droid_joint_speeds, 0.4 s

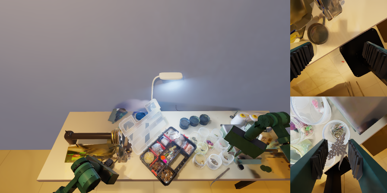R joints -94 58 105 -103 35 105 55, 390 -482 132, 0 0 -100, -70 -71 0, 31. L joints 87 106 -60 -95 15 91 -13, 287 189 117, 22 -13 -97, -50 -86 0, 80. Torso joints 91. Base. Camera 58 -1 899, 71 1 -71, 1 -100 -1

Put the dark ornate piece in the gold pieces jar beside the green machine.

[-0.01, 0.02, -0.02, 0.06, -0.02, -0.07, -0.02, 0.65, 0.00, 0.00, 0.00, 0.00, 0.00, 0.00, 0.00, 0.00, 0.000, 0.000, 0.000, 0.000]
